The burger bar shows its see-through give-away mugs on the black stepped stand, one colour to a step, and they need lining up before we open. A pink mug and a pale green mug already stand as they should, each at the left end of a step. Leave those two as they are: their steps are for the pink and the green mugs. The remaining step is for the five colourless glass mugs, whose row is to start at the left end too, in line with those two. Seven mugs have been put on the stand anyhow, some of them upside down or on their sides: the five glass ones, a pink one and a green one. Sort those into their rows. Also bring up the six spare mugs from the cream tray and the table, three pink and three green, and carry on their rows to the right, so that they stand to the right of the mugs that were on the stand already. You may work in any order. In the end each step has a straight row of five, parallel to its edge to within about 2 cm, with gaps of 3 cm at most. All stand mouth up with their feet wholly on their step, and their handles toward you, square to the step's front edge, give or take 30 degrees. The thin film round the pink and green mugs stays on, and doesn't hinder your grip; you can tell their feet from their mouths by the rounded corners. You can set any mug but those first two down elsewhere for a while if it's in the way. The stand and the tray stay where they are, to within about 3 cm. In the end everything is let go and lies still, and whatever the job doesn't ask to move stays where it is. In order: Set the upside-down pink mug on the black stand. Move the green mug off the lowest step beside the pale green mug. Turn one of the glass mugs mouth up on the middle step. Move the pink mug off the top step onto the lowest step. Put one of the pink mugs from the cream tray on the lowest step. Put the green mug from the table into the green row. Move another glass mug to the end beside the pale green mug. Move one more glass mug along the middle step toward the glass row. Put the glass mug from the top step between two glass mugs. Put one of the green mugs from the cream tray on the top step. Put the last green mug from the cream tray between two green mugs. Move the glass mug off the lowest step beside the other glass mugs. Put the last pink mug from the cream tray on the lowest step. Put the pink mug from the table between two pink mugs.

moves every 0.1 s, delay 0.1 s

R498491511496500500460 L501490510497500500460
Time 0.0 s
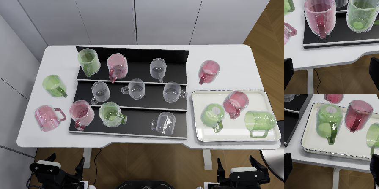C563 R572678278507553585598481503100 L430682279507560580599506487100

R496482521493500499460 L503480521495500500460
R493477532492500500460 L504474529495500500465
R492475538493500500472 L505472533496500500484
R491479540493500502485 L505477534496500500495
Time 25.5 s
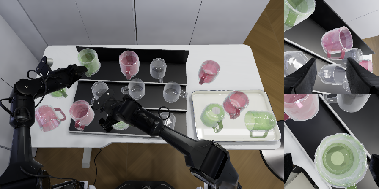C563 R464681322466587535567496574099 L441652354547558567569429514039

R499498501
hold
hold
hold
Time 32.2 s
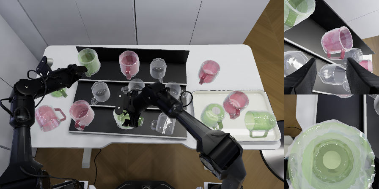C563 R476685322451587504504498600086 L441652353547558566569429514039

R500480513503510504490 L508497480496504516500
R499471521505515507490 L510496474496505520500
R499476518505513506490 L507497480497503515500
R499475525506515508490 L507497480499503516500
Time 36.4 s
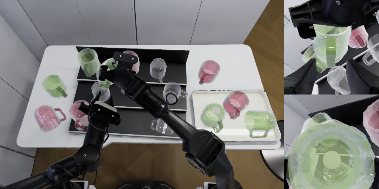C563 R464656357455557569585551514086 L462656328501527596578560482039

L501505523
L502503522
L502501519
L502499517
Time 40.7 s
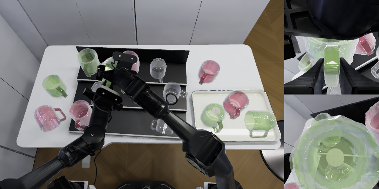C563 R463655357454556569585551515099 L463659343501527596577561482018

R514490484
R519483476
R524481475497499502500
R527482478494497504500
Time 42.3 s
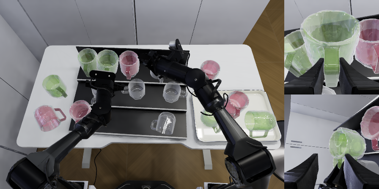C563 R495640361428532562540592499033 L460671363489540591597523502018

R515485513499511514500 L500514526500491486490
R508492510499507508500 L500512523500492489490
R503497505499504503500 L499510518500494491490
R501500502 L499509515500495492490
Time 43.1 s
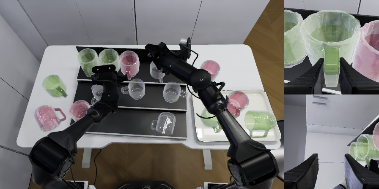C563 R500635365433521571524597494033 L461682375484546587599503516018

L499503505
L499503504
L498503503
L498504502
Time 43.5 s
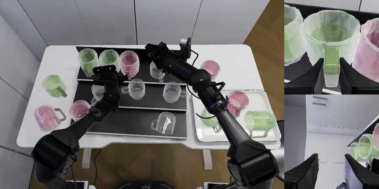C563 R501635366433521571524597493033 L461684376485546587599502517018

L497504501
L497503501
L497502500
L497501500
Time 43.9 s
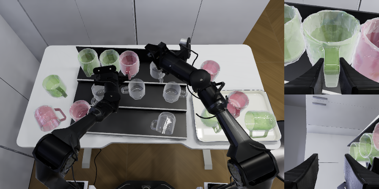C563 R500635365433521571524597493033 L462685376485545588599501516018

L497501500
L497500500
L497501500
L498500500
hold
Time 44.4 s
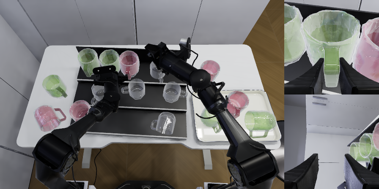C563 R500635365433521571524597493033 L461685376485545588599501517018

hold
hold
L499500500500500500522
L499500500500500500522
L500500500500500500517
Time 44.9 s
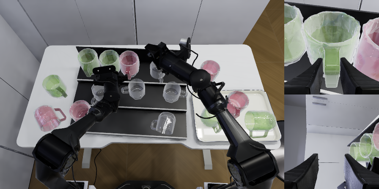C563 R500635365433521571524597493033 L461685377484545588599501517029

hold
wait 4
L500500499
L502498494
L503496489
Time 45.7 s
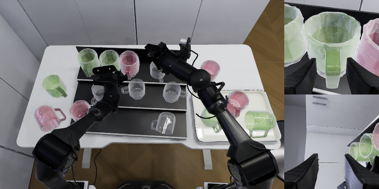C563 R500635365433521571524597493033 L460685376484545588599501517039

L498492479499498501500
L494489471497496502500
L485489466493492504500
L478491465489490505500
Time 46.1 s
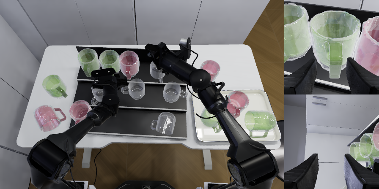C563 R500635365433521571524597493033 L459681369481547586598503520039

L476493466483490504500
L477494466479491503500
L483493470478496501500
L487492474478499499500
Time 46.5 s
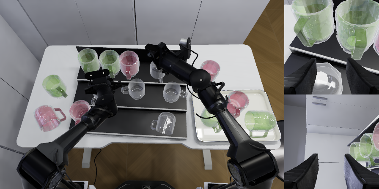C563 R500635365433521571524597493033 L452680360471560575595512528039

L490494479479504497540
L492496481480507495540
L495498484484509494540
L498499487486510493527
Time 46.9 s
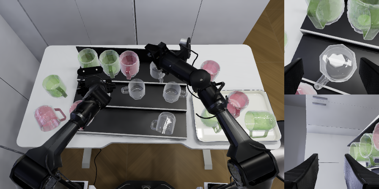C563 R500635365433521571524597493033 L448678352474576559596516522079

L500499490489511493514
L501499491491512493500
L503499493494514491500
L504499495495516489500
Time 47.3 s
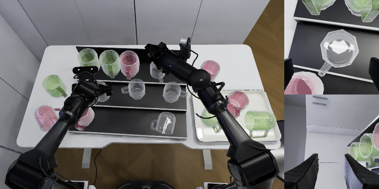C563 R500635365433521571524597493033 L446679347487586549599510508099

L505501499498513491500
L505503503500509494500
L504503504501504497500
L503500504502502498500
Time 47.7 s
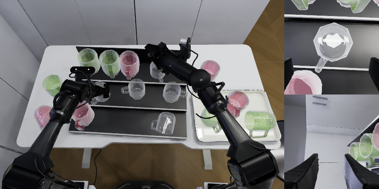C563 R500635365433521571524597493033 L447679346499589546600503497099

L502500503
L501500503
L502499502
L502499502
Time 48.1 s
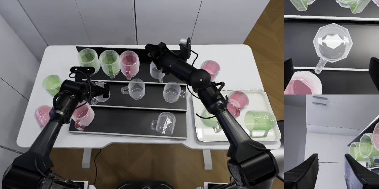C563 R500635365433521571524597493033 L447680347499588547600503496099

L502499502
hold
hold
hold
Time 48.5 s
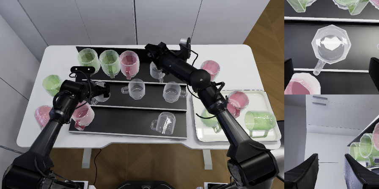C563 R500635365433521571524597493033 L447680347500588548600502496099

hold
L500510506
L500521512
L500530517
L500536520498499500500
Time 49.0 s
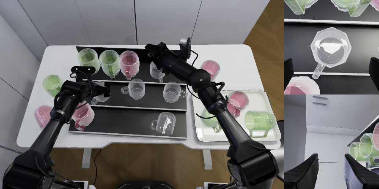C563 R500635365433521571524597493033 L448683350501587549600501496099

L500535519
L500532517
L500527514
L500523512500499501500
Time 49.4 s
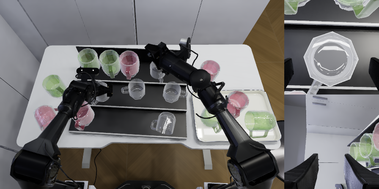C563 R500635365433521571524597493033 L448693355501588548600501496099

L499518509
L499514506
L500510504499499501460
L500507503499499501460
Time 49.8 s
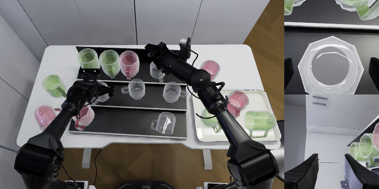C563 R500635365433521571524597493033 L448697357501588548600501497092

L500506501499499501460
L500505501499500501460
L500504501499500501460
L500504501499500501460
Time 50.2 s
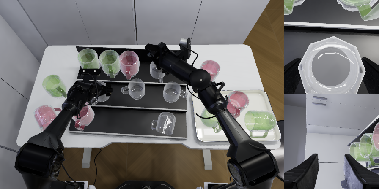C563 R500635365433521571524597493033 L448697358500588548600501497076

L500498501
L500492501
L500481500
L500469499
